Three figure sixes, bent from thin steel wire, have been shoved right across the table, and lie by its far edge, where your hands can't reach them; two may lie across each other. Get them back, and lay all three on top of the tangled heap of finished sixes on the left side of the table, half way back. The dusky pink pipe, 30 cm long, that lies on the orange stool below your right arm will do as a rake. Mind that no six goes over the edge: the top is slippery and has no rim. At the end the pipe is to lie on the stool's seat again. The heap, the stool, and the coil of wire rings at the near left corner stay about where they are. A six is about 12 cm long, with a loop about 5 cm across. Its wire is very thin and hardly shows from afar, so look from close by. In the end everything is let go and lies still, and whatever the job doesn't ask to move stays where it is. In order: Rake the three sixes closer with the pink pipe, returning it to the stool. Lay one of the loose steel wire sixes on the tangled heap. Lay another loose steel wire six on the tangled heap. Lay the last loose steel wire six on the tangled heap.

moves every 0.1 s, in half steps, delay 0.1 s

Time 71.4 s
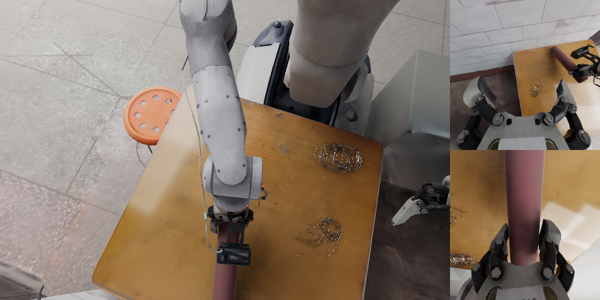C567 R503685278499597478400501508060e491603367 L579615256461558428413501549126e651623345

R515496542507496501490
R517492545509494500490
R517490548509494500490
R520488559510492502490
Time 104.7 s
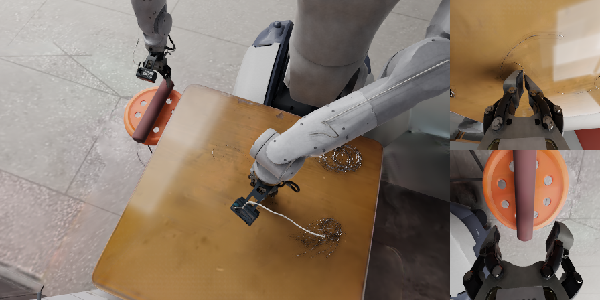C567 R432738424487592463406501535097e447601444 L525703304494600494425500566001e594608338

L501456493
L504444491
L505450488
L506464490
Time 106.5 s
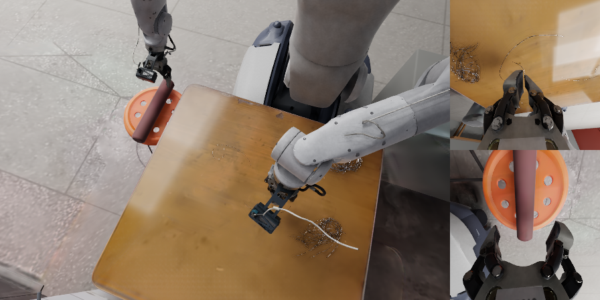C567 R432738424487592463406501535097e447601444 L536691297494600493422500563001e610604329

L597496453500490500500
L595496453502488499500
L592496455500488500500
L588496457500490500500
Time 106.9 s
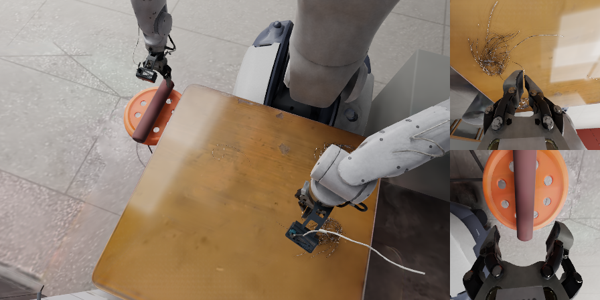C567 R432738424487592463406501535097e447601444 L558689285495600492417500555001e626603325

L567508469500494500500
L549518476500494500500
L528534489
L517542493
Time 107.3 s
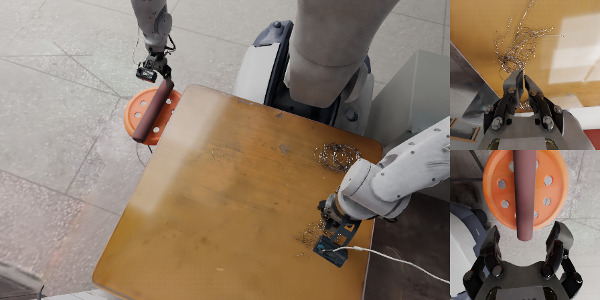C567 R432738424487592463406501535097e447601444 L568692280495600492415500552001e633603326

L507542501
L504536503
L504522503
L504510503
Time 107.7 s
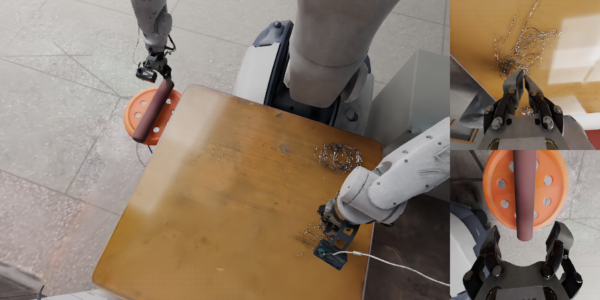C567 R432738424487592463406501535097e447601444 L568698280495600492415500552001e631605327

L503504501
L503504501
L503504501
L503504501
L503504501
hold
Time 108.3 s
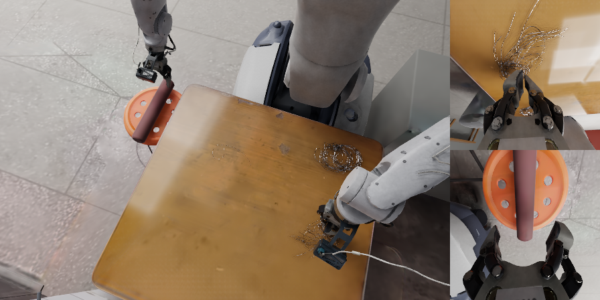C567 R432738424487592463406501535097e447601444 L569698280495600492415500552001e631606327

hold
hold
hold
L500500500500500500524
L500500500500500500524
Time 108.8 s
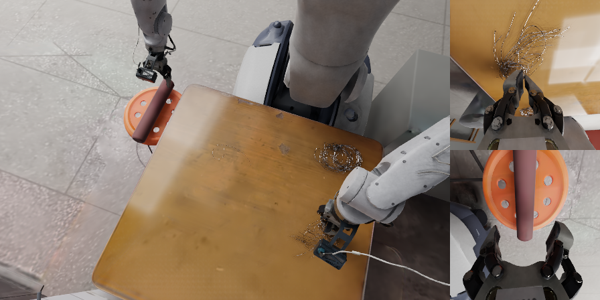C567 R432738424487592463406501535097e447601444 L569699280495600492415500552003e631606327

L500500500500500500517
hold
hold
hold
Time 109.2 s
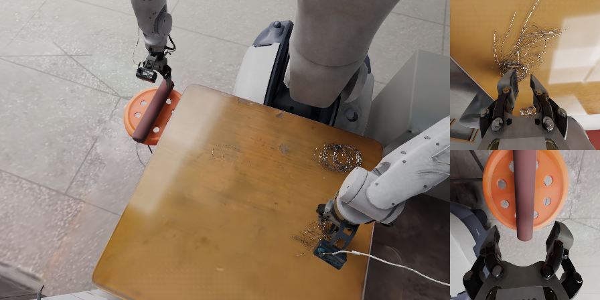C567 R432738424487592463406501535097e447601444 L569699280495600492415500552023e632605327

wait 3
L500484500
L500470500
L496446500
L490432503
L464440522497506504500
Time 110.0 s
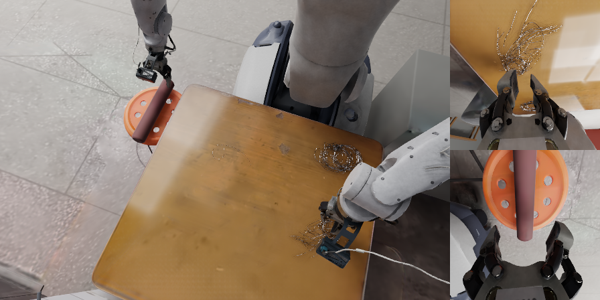C567 R432738424487592463406501535097e447601444 L569692281496600493415501552023e633603326

L442458540497512504500
L419482564497518504500
L405494573496520505500
L399500583496522505500
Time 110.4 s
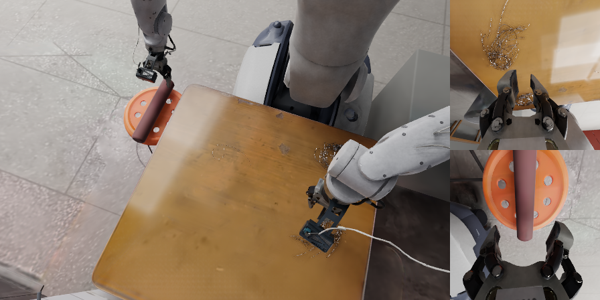C567 R432738424487592463406501535097e447601444 L554685291493599490420500560023e629602325

L402504584496522505500
L400504585496522505500
L402504584496520505500
L403502581497520506500
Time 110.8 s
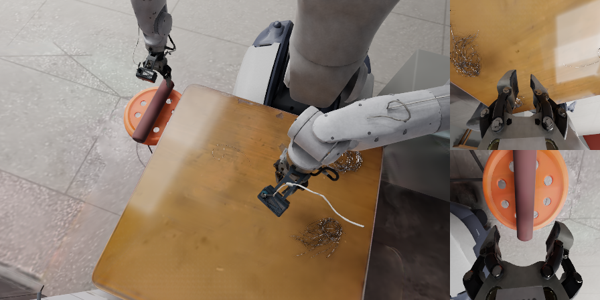C567 R432738424487592463406501535097e447601444 L534686308488599488430500572023e617605327

L405504581497520504500
L405504581497520504500
L403502581496520505500
L415504570496518505500
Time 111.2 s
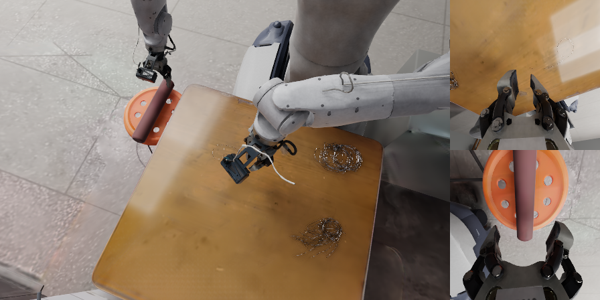C567 R432738424487592463406501535097e447601444 L517686322483598488440499580023e604606332

L423504564497516504500e437514543
L448504544498510501500e455512535
L466502534501506502500
L486500512
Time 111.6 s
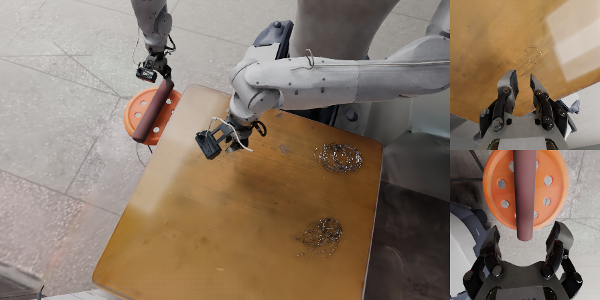C567 R432738424487592463406501535097e447601444 L503687334480597488448500586023e593608339

L495500503
hold
hold
hold
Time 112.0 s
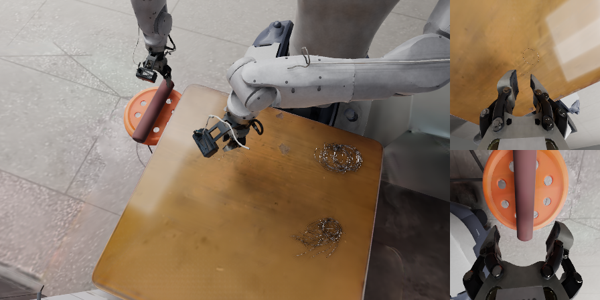C567 R432738424487592463406501535097e447601444 L502687334479597488449500586023e591608340

hold
L496510497
L492522493
L486542487
L482556483
L487554484
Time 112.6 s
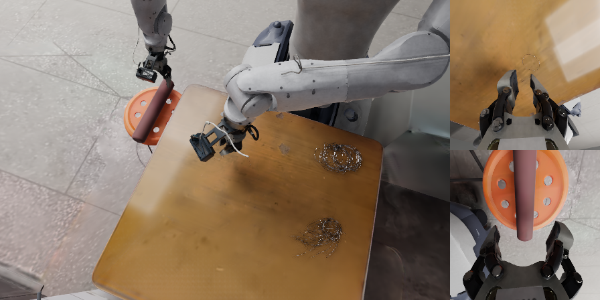C567 R432738424487592463406501535097e447601444 L498694332478597488450500586023e587610344

L493546488
L498534492
L501528497
L502520499
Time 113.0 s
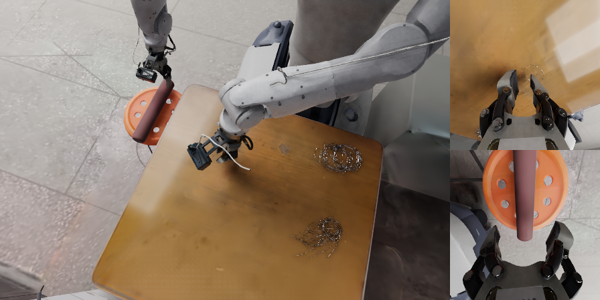C567 R432738424487592463406501535097e447601444 L497701330479597488449500586023e583611350

L502514499
L502508499
L502506499
L502506499
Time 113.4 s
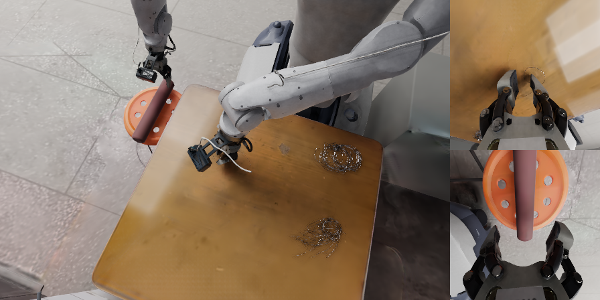C567 R432738424487592463406501535097e447601444 L497703330479597488449500586023e581611352

L503506501
L504504500
L504504500
L504506500
L504504500
L504504500
L504504500
L504504500
L504504500
L504504500
L504504500
L504504500
L504504500499498498477
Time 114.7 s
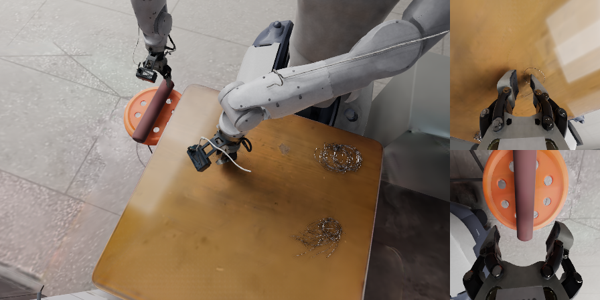C567 R432738424487592463406501535097e447601444 L497703330479597487449500586023e581611352

L504504500499498498477
L504504500499500498488
L504502498
L504502498
